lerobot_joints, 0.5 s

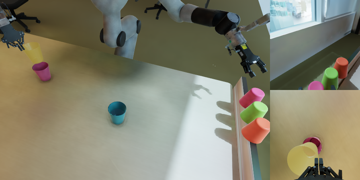R joints 102 51 -107 -81 47 54 61, 473 -224 203, 1 30 -95, 86 -50 -14, 2. L joints 32 34 -62 -93 -46 36 -2, 245 789 215, 64 65 -41, 71 -70 0, 69. Camera 919 454 619, -67 -19 -72, -33 94 5
{"right_j1.pos": 101.7, "right_j2.pos": 51.5, "right_j3.pos": -107.2, "right_j4.pos": -80.8, "right_j5.pos": 47.1, "right_j6.pos": 53.7, "right_j7.pos": 61.2, "right_grip.pos": 3, "left_j1.pos": 32.3, "left_j2.pos": 34.2, "left_j3.pos": -62.3, "left_j4.pos": -92.8, "left_j5.pos": -46.2, "left_j6.pos": 36.0, "left_j7.pos": -1.7, "left_grip.pos": 99}

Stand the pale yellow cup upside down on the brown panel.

{"right_j1.pos": 102.5, "right_j2.pos": 51.0, "right_j3.pos": -107.7, "right_j4.pos": -81.0, "right_j5.pos": 47.4, "right_j6.pos": 53.6, "right_j7.pos": 61.2, "right_grip.pos": 0, "left_j1.pos": 32.3, "left_j2.pos": 34.2, "left_j3.pos": -62.3, "left_j4.pos": -92.8, "left_j5.pos": -46.2, "left_j6.pos": 36.0, "left_j7.pos": -1.7, "left_grip.pos": 100}
